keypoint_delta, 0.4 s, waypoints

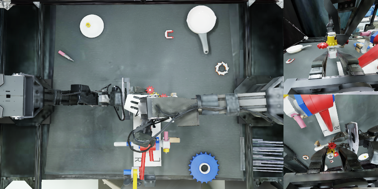R 22 673 2, -1 100 0, -96 -1 29, 29. L 31 728 29, 100 0 0, 0 0 -100, 28. Camera 832, -1 100 6, 100 1 0

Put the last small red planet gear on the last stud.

R500501500494500496507501503 L500500501500499527500499470
